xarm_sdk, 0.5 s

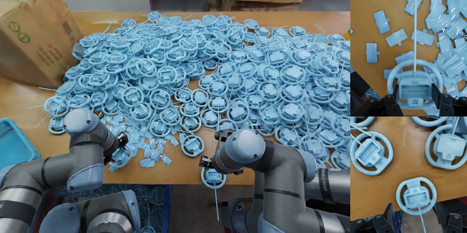R 178 -167 93, 0 0 -100, -23 -97 0, 76. L 240 224 78, 0 -1 -100, 78 -63 0, 58. Camera 60 -13 762, 46 0 -89, 0 -100 0
right.set_servo_cartesian([177.8, -166.7, 92.5, -179.7, -0.1, -13.4])
right.set_gripper_position(736)
left.set_servo_cartesian([239.8, 223.6, 77.7, 179.8, 0.3, 51.0])
left.set_gripper_position(563)

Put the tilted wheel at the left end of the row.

right.set_servo_cartesian([227.5, -135.3, 95.6, -179.7, -0.1, -65.6])
right.set_gripper_position(740)
left.set_servo_cartesian([191.6, 124.7, 76.6, 180.1, 0.2, 98.5])
left.set_gripper_position(174)
